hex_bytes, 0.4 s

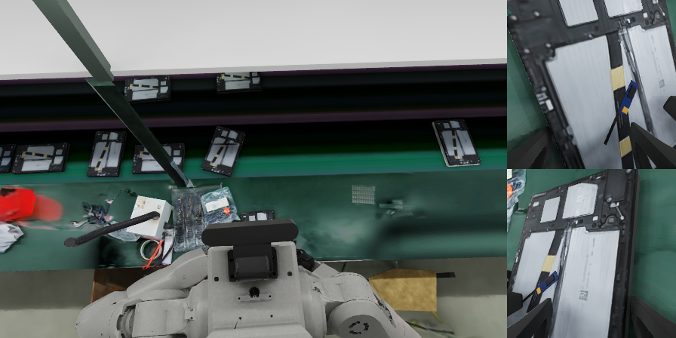R 64 1262 183, -52 66 55, 85 48 22, 63. L -46 1266 175, 50 81 29, 86 -45 -23, 64. Camera 1296, -1 93 38, 100 2 0

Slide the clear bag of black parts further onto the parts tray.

99273663786283F7804D98948945FD82189B7FA4C1
